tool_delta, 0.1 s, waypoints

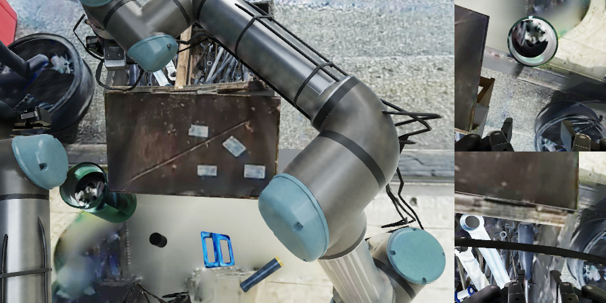R -345 721 541, -26 94 23, -96 -24 -12, 34. L -498 656 332, -8 94 33, -98 0 -21, 61. Camera 1064, -12 93 36, 99 13 0

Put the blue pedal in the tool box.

R499500498500500500499 L500500499500500500501
